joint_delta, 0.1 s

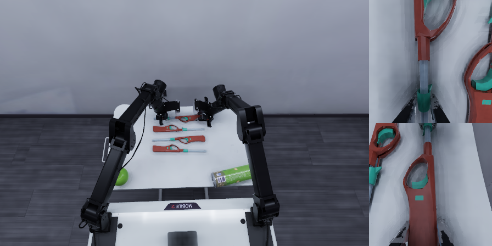R joints 11 152 117 -42 -45 -76, 498 -93 14, 1 72 -69, 100 0 1, 30. L joints -21 165 151 -69 12 68, 504 69 16, 1 -26 -97, -100 -1 -1, 13. Camera -96 -13 996, 50 -1 -87, -4 -100 -1

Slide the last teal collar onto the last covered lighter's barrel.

R500500500501501500486 L488544589457499485487
